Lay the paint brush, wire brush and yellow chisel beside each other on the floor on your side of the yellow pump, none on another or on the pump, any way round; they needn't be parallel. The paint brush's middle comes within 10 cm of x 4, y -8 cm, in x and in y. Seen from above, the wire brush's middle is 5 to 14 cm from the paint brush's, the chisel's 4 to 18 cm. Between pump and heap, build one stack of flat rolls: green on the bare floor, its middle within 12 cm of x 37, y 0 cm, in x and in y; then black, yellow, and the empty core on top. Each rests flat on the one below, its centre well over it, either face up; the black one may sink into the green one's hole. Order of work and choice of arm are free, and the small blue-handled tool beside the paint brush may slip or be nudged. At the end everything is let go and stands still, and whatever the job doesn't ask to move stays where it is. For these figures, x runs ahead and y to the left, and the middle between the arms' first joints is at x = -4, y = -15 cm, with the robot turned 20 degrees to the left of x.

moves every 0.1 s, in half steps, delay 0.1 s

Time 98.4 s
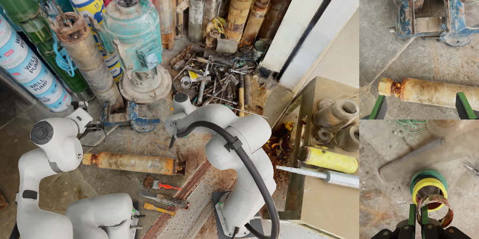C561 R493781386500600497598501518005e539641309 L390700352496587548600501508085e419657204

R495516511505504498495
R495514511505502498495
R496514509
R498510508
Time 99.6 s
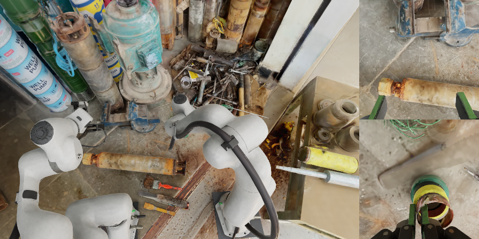C561 R492783388500600500599500517005e537642310 L390700352496587548600501508085e419657204

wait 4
R501500498500500500524
R501500498500500500524
R501500498500500500524
R501500498500500500513
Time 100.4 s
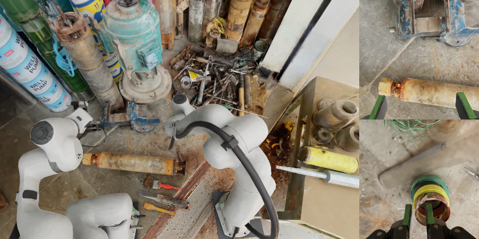C561 R492783388500600500599500517028e537642310 L390700352496587548600501508085e419657204

hold
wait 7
R502484496
R502466496
R504430491500500500540
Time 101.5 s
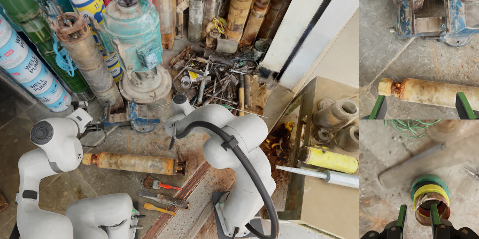C561 R493783388501600500599499517029e538642309 L390700352496587548600501508085e419657204

R505394485499502502540
R504368473501502503540
R504356462501502503540
R503390464503500503532
